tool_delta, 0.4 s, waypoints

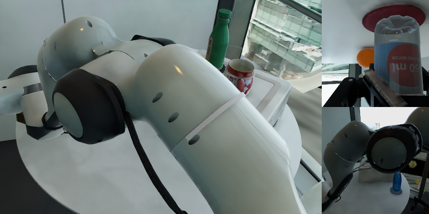R -253 629 842, 36 49 79, -91 -1 41, 63. Camera 702, 5 62 78, 100 -8 0

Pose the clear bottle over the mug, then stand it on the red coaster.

R503497502501501500525
